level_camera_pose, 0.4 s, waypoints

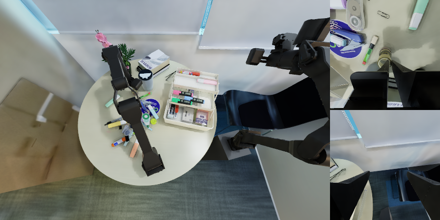R 454 366 433, 10 64 76, 99 2 -15, 86. L -212 563 428, 5 99 9, -86 0 51, 4. Camera 652, 1 91 42, 100 -1 0
R613592358510564576599502485086 L447641357505599509414500551004

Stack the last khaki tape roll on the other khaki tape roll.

L447646357505599509414500551000
